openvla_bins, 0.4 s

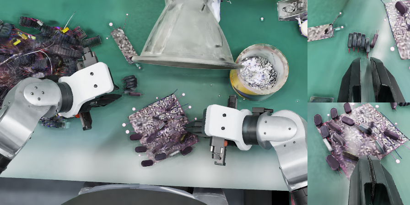R 65 47 704, -82 0 57, 13 -97 18, 0. L -67 -18 712, 68 -9 73, 31 93 -18, 11. Camera 711, 0 -20 -98

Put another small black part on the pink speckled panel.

128 128 128 128 128 128 0 133 127 129 128 128 128 32
